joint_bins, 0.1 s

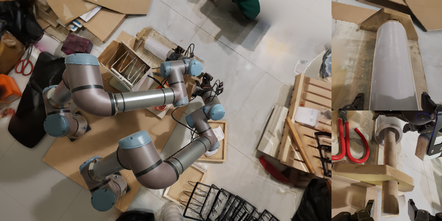R joints 84 -43 84 -151 -42 60, 791 27 75, 31 70 -64, 71 27 64, 56. L joints 68 -48 75 -98 -56 36, 713 238 73, -4 62 -79, 90 37 24, 88. Camera 453 -96 1204, 5 7 -100, 82 -57 0

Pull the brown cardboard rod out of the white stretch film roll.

128 128 128 128 128 128 162 128 128 128 127 128 128 255
